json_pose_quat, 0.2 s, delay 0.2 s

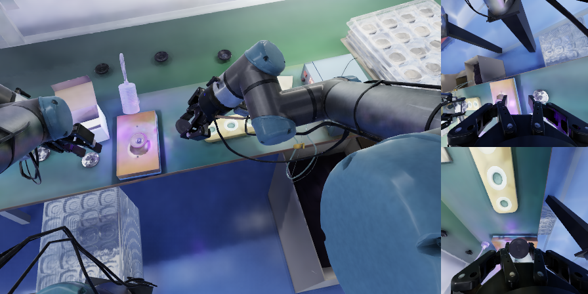R 462 206 104, -7 63 -77, -98 -20 -7, 49. L 367 442 98, 9 -43 -90, -7 90 -44, 56. Camera 40 29 751, 49 10 -86, 13 -99 -4
{"right": {"position": [0.462, 0.206, 0.104], "rotation": [0.240, -0.735, 0.587, 0.238], "gripper": 0.049}, "left": {"position": [0.367, 0.442, 0.098], "rotation": [0.036, -0.044, 0.973, -0.223], "gripper": 0.056}}

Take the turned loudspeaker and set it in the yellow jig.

{"right": {"position": [0.485, 0.187, 0.087], "rotation": [0.159, -0.780, 0.578, 0.180], "gripper": 0.010}, "left": {"position": [0.370, 0.459, 0.083], "rotation": [0.050, -0.060, 0.992, -0.096]}}
